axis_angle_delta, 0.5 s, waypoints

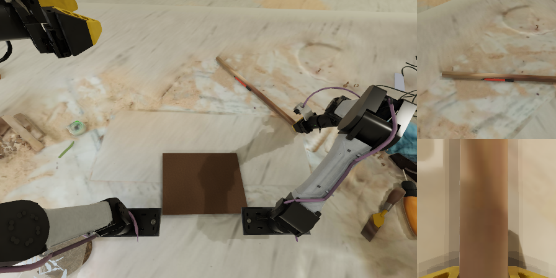R 422 -463 14, 39 28 -88, 62 -78 3, 19. L 342 219 528, 65 -71 -28, -73 -68 2, 94. Camera 6 -4 708, 44 -3 -90, -1 -100 3

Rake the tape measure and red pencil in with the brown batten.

right position: -3.4 4.4 0.3; rotation: 0.04 0.15 0.99 18.0; gripper: 0.0
left position: 0.0 -0.1 0.0; rotation: 0.00 0.30 -0.95 0.3
